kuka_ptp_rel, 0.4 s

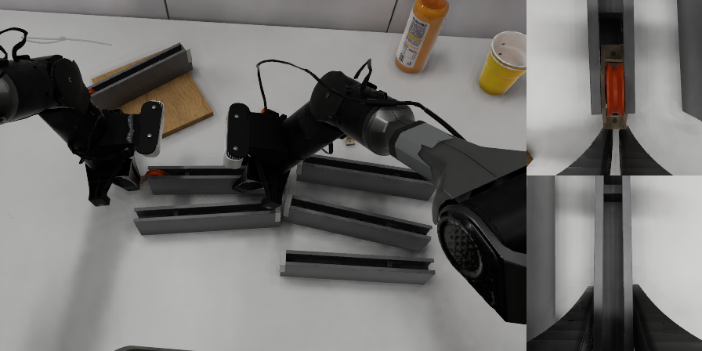R joints 30 133 -93 42 49 -91, 363 42 36, -7 57 -82, 99 10 -1, 21. L joints -9 113 -68 -18 48 88, 345 203 29, -3 -23 -97, -99 -9 5, 5. Camera 25 -23 687, 47 5 -88, 10 -100 0

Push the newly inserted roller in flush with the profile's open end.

R: PTP_REL {A1 -0.03, A2 0.00, A3 0.05, A4 0.13, A5 0.21, A6 0.01}
R: GRIP(0.0)
L: PTP_REL {A1 -3.36, A2 1.04, A3 -1.81, A4 0.32, A5 -0.08, A6 -3.67}
L: GRIP(3.4)
